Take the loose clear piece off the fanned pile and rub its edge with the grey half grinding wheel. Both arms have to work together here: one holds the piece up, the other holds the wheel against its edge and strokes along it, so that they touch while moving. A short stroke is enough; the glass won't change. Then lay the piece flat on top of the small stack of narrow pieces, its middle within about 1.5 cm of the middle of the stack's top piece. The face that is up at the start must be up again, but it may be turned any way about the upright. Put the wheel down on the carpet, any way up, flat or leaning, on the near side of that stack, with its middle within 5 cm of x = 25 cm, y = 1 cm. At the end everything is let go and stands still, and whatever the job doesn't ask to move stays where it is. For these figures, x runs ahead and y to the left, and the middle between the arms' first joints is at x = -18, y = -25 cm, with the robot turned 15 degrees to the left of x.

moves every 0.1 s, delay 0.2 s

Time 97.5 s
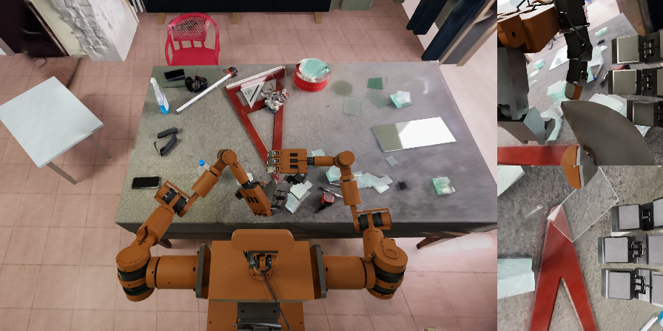C562 R546804402510597521562511422033e628785330 L525802381545523586589494455049e428770340

L447534491491483496500e459549462
L452530488493486498500e463540463
L467520490496491499500e476524474
L486508496498496499500e490510488
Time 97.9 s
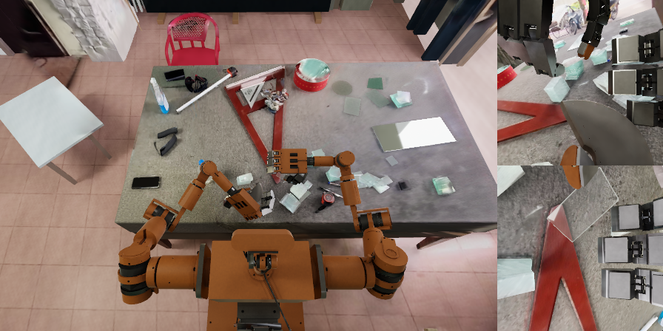C562 R546804402510597521562511422033e628785330 L505815378527532591596485477049e415786330

L498501499
hold
hold
hold
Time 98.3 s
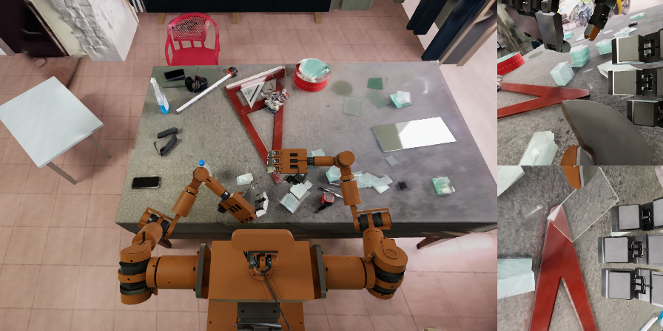C562 R546804402510597521562511422033e628785330 L502817377524533591597484481049e410791324

L499501504498495498500e501504495
L494504514490480493500e502517478
L481512524481463487500e503529459
L461523529475453484500e502534443
L443534525472451485500e502531438
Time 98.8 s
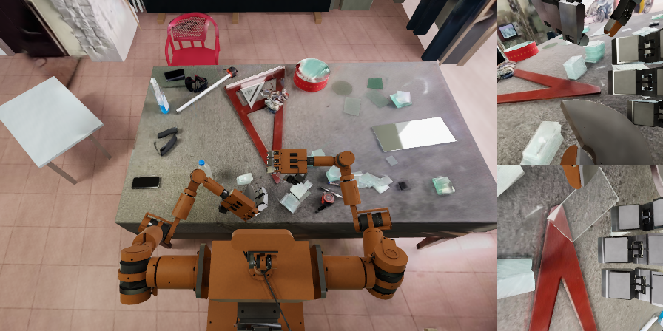C562 R546804402510597521562511422033e628785330 L498819383502545589596473512049e411796316

L438537516475456488500e501523444
L454528506484472493500e500513461
L481513501494489497500e500505484
L496503500
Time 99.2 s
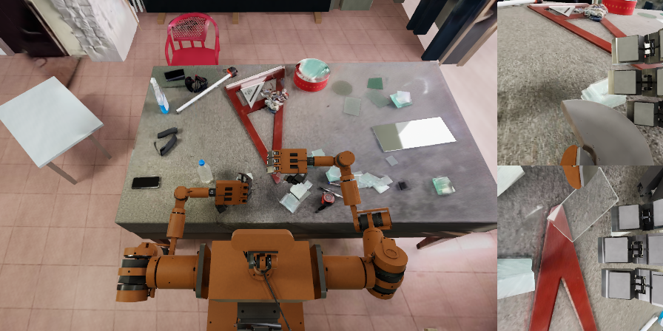C562 R546804402510597521562511422033e628785330 L476832390466573559565474571049e412806297

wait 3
L500501500
L500502500
L500502500
L500503500
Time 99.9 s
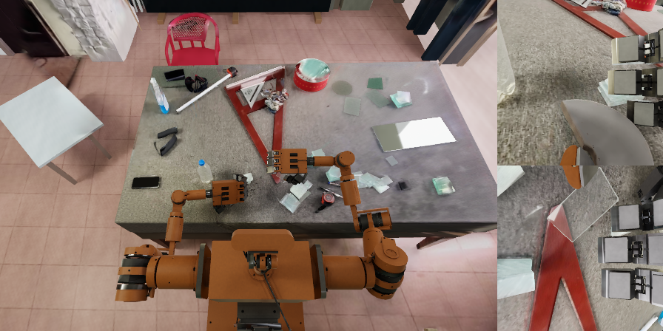C562 R546804402510597521562511422033e628785330 L475832390465574557563474573049e411807294

L500503499
L500502500
L500502500
L500502500
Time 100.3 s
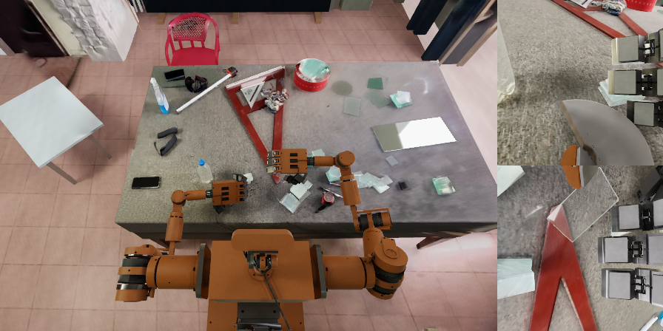C562 R546804402510597521562511422033e628785330 L475833390465574557563474573049e411807294

L500502500
L500502500
L500503500
L500503500
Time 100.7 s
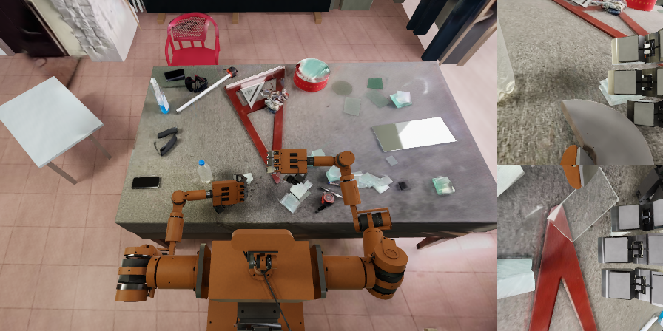C562 R546804402510597521562511422033e628785330 L475834390465574558563473573049e411807294

L500503499
L501502500
L500502500
L500502500
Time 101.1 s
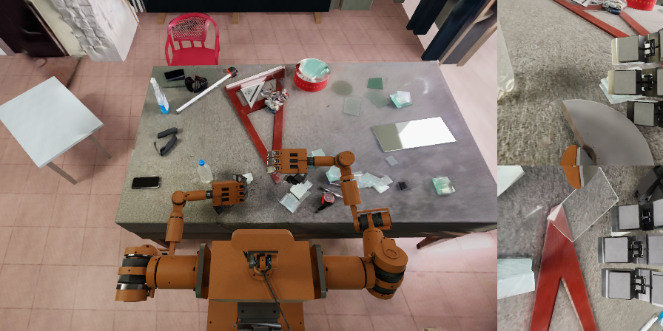C562 R546804402510597521562511422033e628785330 L475835390465574557563473573049e411807293

L500502500
L500502500
L500502500
L500502500
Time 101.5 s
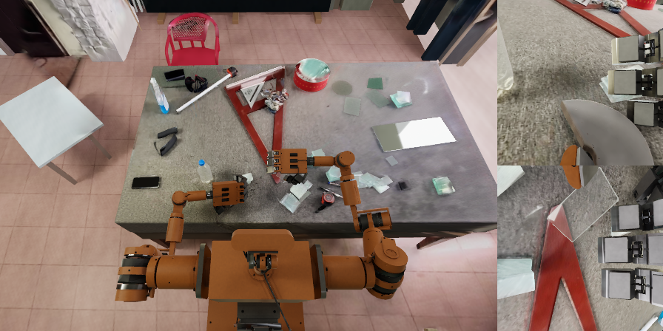C562 R546804402510597521562511422033e628785330 L475836390465574558563473573049e411807293

L500503500
L500503500
L500502500
L500502500
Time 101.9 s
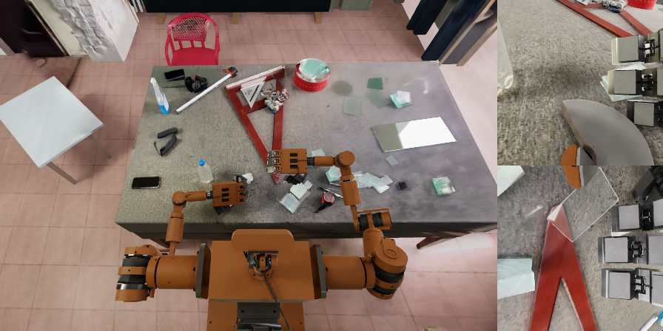C562 R546804402510597521562511422033e628785330 L475837390465574558563473573049e412807293

L501502500
L500502500
L500500500
L500500500
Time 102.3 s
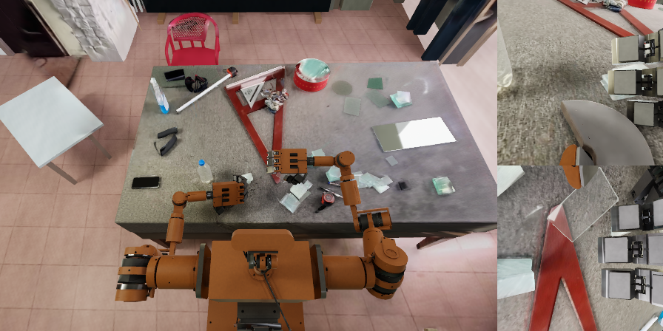C562 R546804402510597521562511422033e628785330 L475837390465574558563473573049e412807293

hold
hold
L500499500500500500520
L500498500500500500520
L500499500500500500516
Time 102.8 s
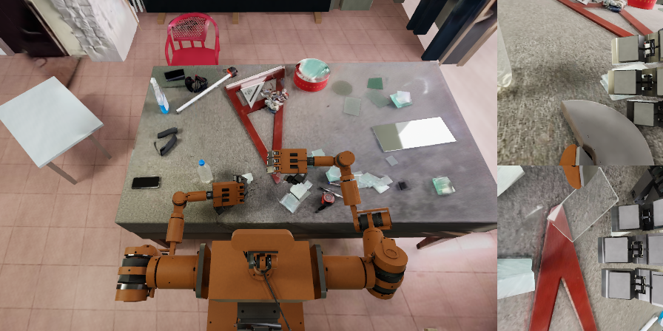C562 R546804402510597521562511422033e628785330 L475837390465574558563473573056e412807293

L500499500499500500509
L500494499
L500489499
L498481498
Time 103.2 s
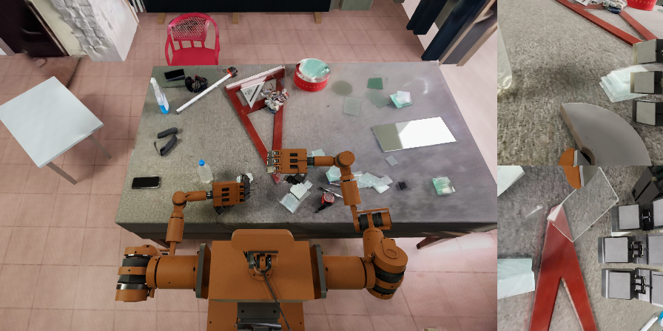C562 R546804402510597521562511422033e628785330 L475836390465575557563474573078e412807293

L497474497
L485472489501504500500
L473473481501508501500
L467474478500509501500
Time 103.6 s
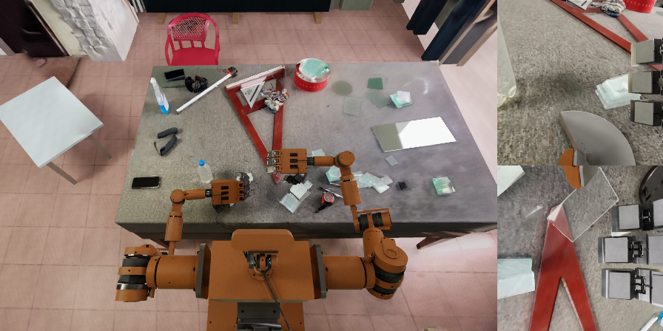C562 R546804402510597521562511422033e628785330 L474828388466575557564474572077e410807294

L467474478500509500500
L467473478500509500500
L468473477500509500500
L468473477501509500500
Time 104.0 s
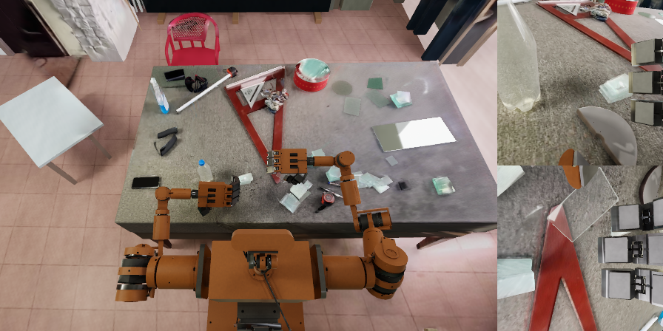C562 R546804402510597521562511422033e628785330 L461817380473575561572474564077e398805296

L468474478501509500500
L481485487500505500500
L495495496
L500500500
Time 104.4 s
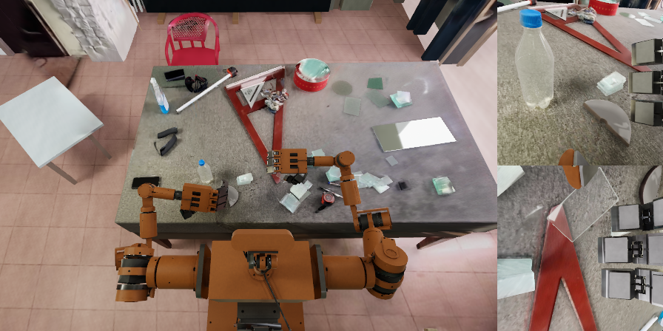C562 R546804402510597521562511422033e628785330 L448806371481574564580473554077e388802298

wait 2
R497502501500501500500e499502499
R488507503499503499500e495503499
R477515506498505497500e489503500
R467523508497507496500e484504500
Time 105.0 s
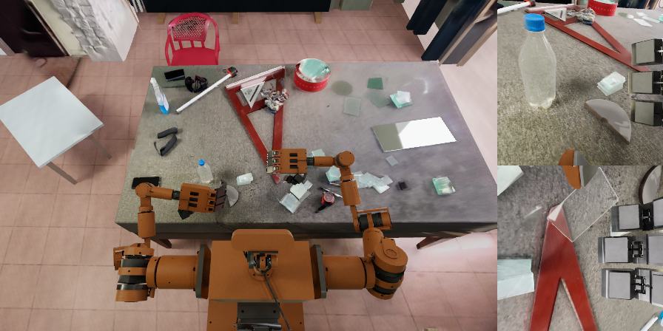C562 R544805402510597520560510421033e626786330 L448806371481574564580473554077e387802299

R460527510498509495500e479504500
R455530511499510494500e476505499
R452531511501510494500e474504499
R452528510503510494500e473504498
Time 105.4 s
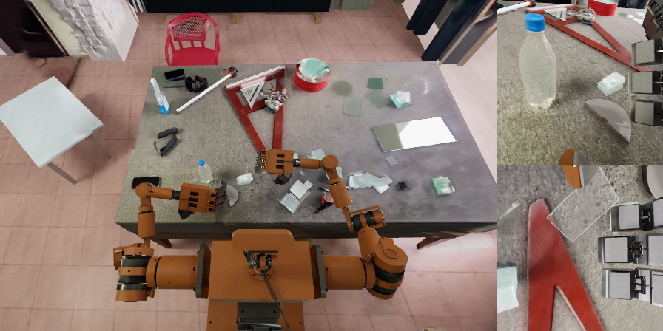C562 R531814406518597516552504415033e620787330 L448806371481574564580473554077e387802299

R453524508505510495500e473503497
R454519507507509496500e475503497
R458514505508508497500e476501497
R463508504508507498500e479501497
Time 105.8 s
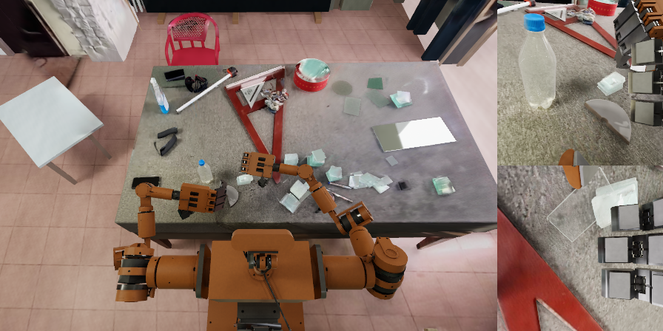C562 R511825410528594517539505408033e610789329 L448806371481574564580473554077e387802299

R469503503508505498500e482500497
R477500501507503499500e486500498
R486499500504502500500e492500498
R495499500e497500499
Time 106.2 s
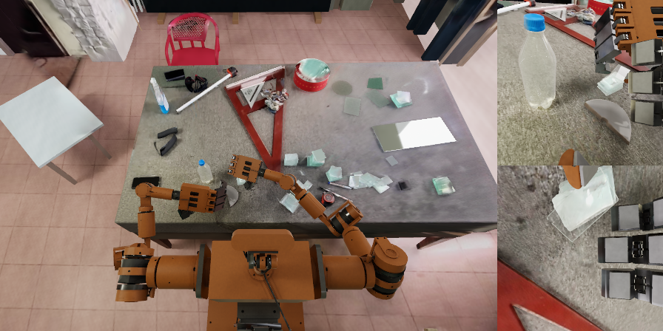C562 R496829411533591525531515406033e602789328 L448806371481574564580473554077e387802299

hold
hold
hold
hold
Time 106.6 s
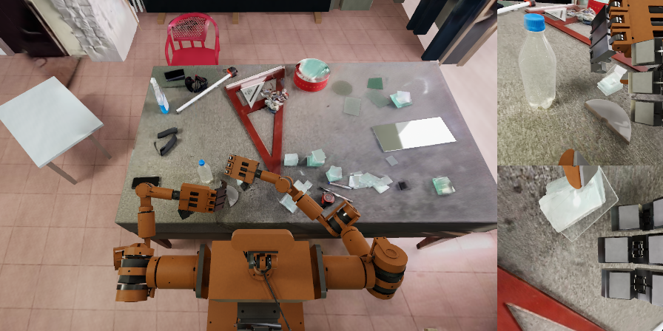C562 R494828411533591526530516406033e599790327 L448806371481574564580473554077e387802299

R500502500e498501498
R500506501500504500500e493506491
R501510501500508500500e488510484
R501512500500509499500e486512480
R502510499500508500500e487511481
R502506500501505500500e492507486
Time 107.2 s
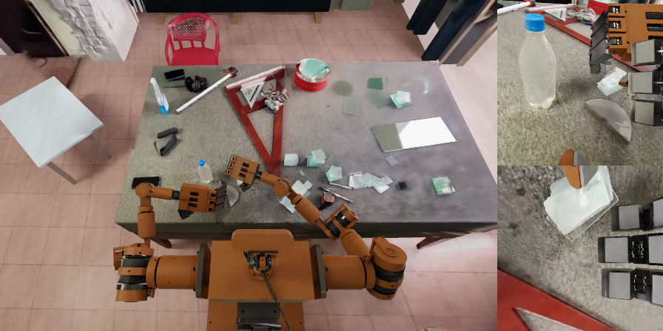C562 R496832412536591522521515403033e597792323 L448806371481574564580473554077e387802299

R501503500e496503494
hold
hold
hold
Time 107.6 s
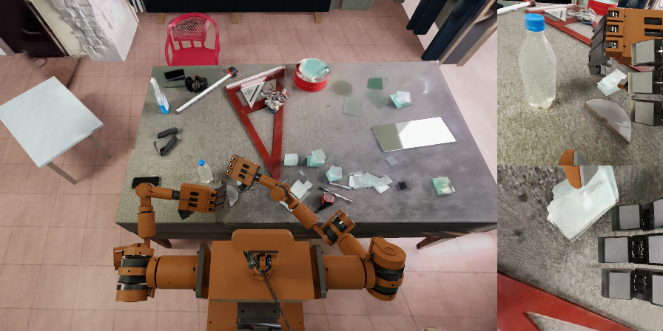C562 R496833412537591521517516403033e594794319 L448806371481574564580473554077e387802299

hold
R500500499500500500522
R500500500500500500522
R500501500500500500505
hold
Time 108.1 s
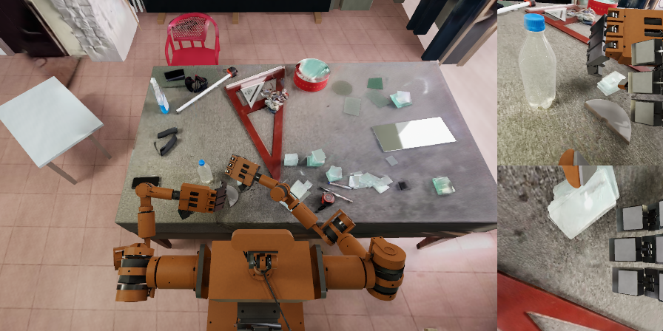C562 R496833412537590521517516403052e594794319 L448806371481574564580473554077e387802299

hold
hold
hold
hold
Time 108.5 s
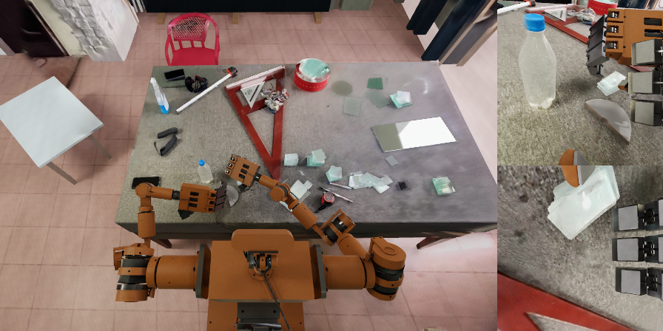C562 R496833412537590521517516403052e594795318 L448806371481574564580473554077e387802299

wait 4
R501494498e502501499
R507478494500498502500e508504498
R516463492500497503500e516506496
R526457491500497502500e520507496
R530461493e519506495
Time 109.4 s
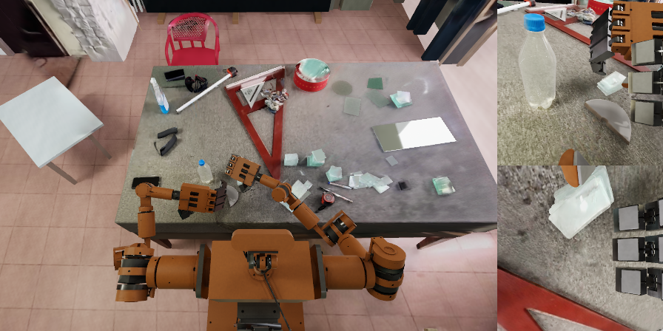C562 R498825409533592521519516403052e597796318 L448806371481574564580473554077e387802299

R523475495502500499500e514505496
R511490498e507502498
R503499499
hold
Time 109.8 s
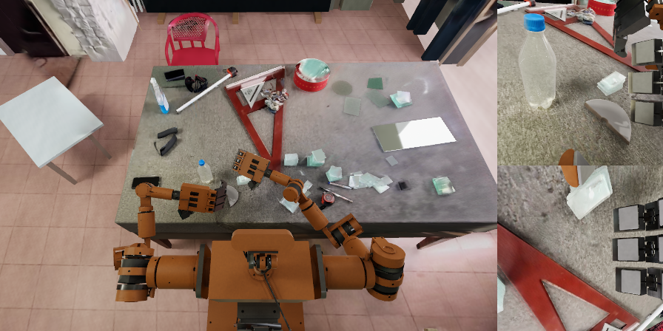C562 R506813407533591524520518404052e602797316 L448806371481574564580473554077e387802299

hold
hold
hold
hold
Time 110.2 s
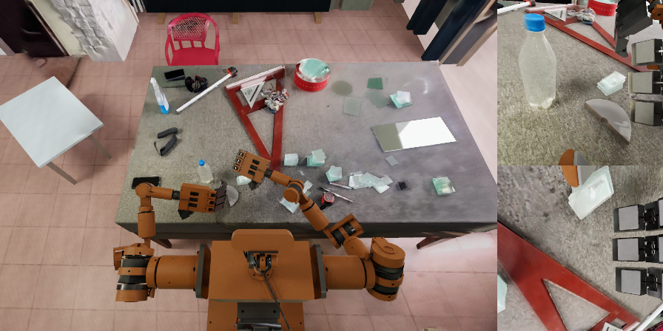C562 R507813407533591524520518404052e603798316 L448806371481574564580473554077e387802299

hold
hold
hold
hold
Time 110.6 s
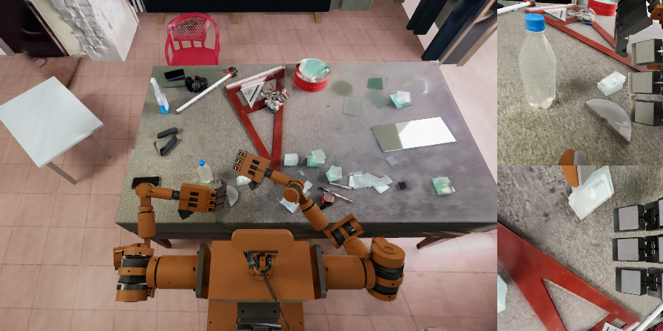C562 R507813407533591524520518404052e603798316 L448806371481574564580473554077e387802299

hold
hold
hold
hold
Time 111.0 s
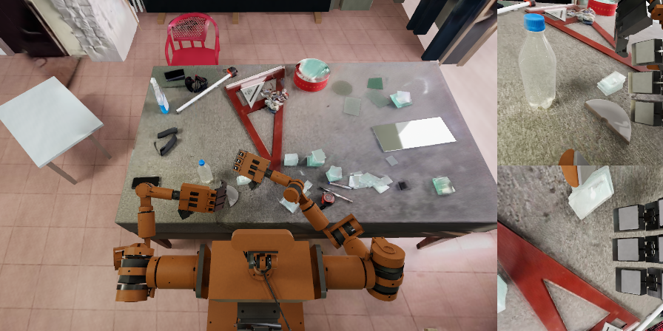C562 R507813407533591524520518404052e603798316 L448806371481574564580473554077e387802299

done
